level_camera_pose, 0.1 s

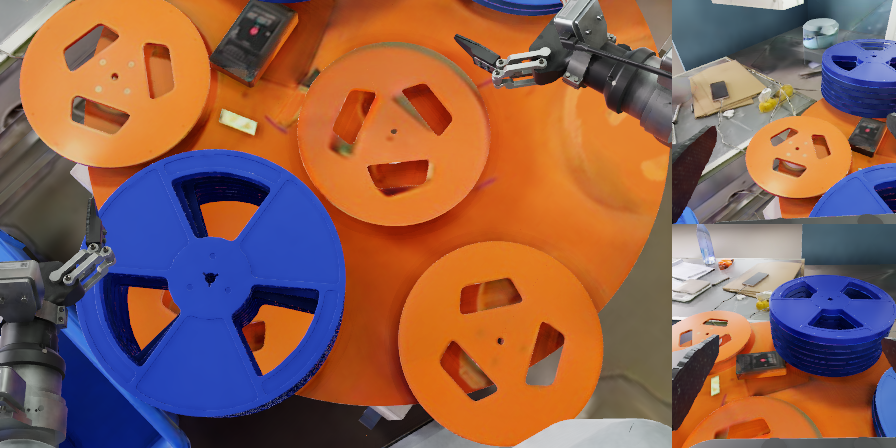R 161 853 446, -74 29 61, 63 1 77, 100. L -301 840 221, -10 31 95, 99 2 10, 100. Camera 1206, 0 97 23, 100 0 0
R540713362426529561563501577100 L425710305490531595599502510100

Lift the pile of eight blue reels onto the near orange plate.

R544725349422533554557500582100 L419719297507537593599506490100
